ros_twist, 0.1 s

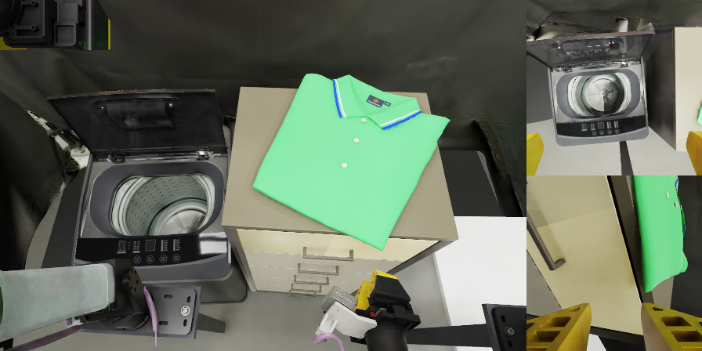R 67 -62 2, 92 -1 -39, 37 -26 89, 34. L 276 387 324, 49 1 -87, 2 -100 1, 94. Camera -33 108 581, 46 5 -89, 6 -100 -3

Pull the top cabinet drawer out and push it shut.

right_twist: {linear: {x: 0.019, y: 0.080, z: -0.208}, angular: {x: -0.40, y: -0.25, z: 0.38}}
right_gripper: {position: 0.033}
left_twist: {linear: {x: 0.000, y: 0.000, z: 0.000}, angular: {x: 0.00, y: 0.00, z: 0.00}}
left_gripper: {position: 0.094}
